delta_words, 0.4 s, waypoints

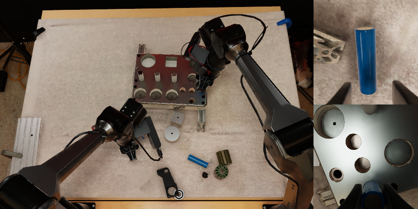R 86 878 416, -27 96 -3, 40 14 91, 18. L -146 952 248, -5 100 7, 36 8 -93, 35. Camera 992, -5 93 36, 100 6 0

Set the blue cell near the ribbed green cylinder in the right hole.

R right 1 down 7 near 2 tipaway 4 ccw 1 tipleft 2 close 18 L right 1 down 12 away 4 tipright 1 open 1
